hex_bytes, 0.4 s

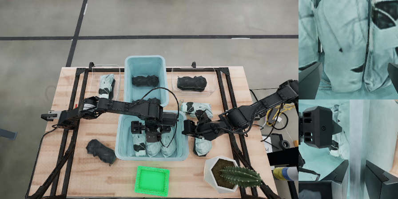R 155 760 173, -68 73 3, 73 68 -2, 16. L -5 843 198, -3 99 -14, -100 -3 -4, 74. Camera 934, -1 91 41, 100 1 0

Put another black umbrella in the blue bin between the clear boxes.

800800800800800800FFF8068896EE81F80279F135
